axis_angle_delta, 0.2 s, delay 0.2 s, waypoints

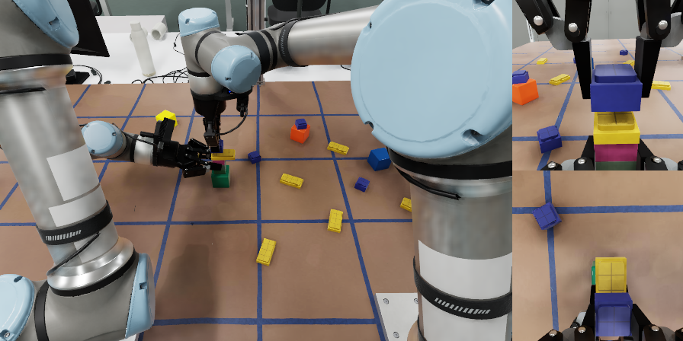R 461 111 147, 0 0 -100, -100 0 0, 32. L 460 110 81, 1 -97 -26, -100 -1 -1, 32. Camera -138 6 668, 69 0 -72, -1 -100 -1

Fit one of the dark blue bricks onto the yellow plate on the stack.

right position: -0.1 0.1 -1.2; rotation: -0.04 0.92 -0.39 0.5; gripper: 0.0
left position: 0.0 0.0 0.0; rotation: 0.56 0.64 0.53 0.5; gripper: 0.0
